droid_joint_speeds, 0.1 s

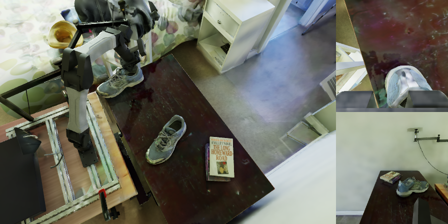R joints 41 126 106 -59 16 53, 348 286 80, 33 -8 -94, -23 -97 0, 10. Camera 234 -416 932, 20 40 -90, 90 -44 0

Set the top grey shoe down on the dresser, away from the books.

[0.00, 0.00, -0.01, 0.02, 0.01, 0.00, 1.00]
